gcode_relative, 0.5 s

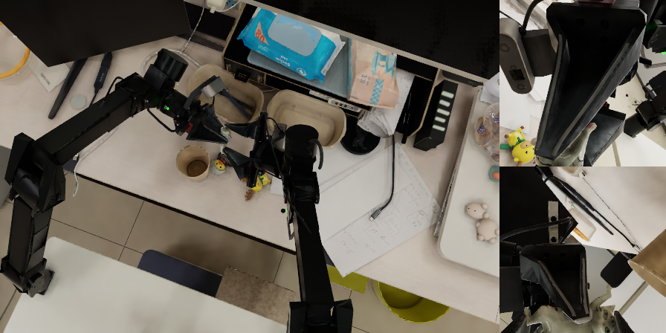R 414 -9 157, 20 91 -36, -75 -9 -65, 52. L 412 -2 154, -22 -97 -14, -66 5 75, 18. Camera 174 -139 1044, 22 7 -97, 33 -94 0

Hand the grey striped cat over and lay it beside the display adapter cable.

T1 G91 G1 X0.2 Y0.7 Z1.2 A0.0 B-0.5 C0.2 S75.5
T2 G91 G1 X-0.2 Y-0.1 Z0.1 A0.1 B1.1 C0.1 S0.0
